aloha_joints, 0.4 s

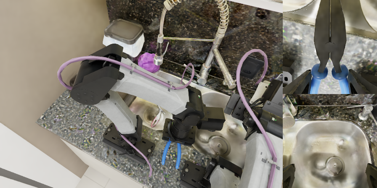R joints -5 39 37 -43 -4 -3, 232 -168 358, 71 0 -71, 0 -100 0, 89. L joints -66 72 40 -59 0 -79, 69 4 240, -1 2 -100, 23 -97 -2, 44. Camera -200 -4 876, 51 27 -82, 47 -88 0
[-1.155, 1.248, 0.691, -1.037, 0.003, -1.386, 0.49, -0.089, 0.682, 0.650, -0.754, -0.064, -0.061, 1.00]

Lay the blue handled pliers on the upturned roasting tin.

[-0.964, 1.264, 0.731, -1.059, 0.004, -1.294, 0.00, -0.089, 0.682, 0.650, -0.754, -0.064, -0.061, 1.00]
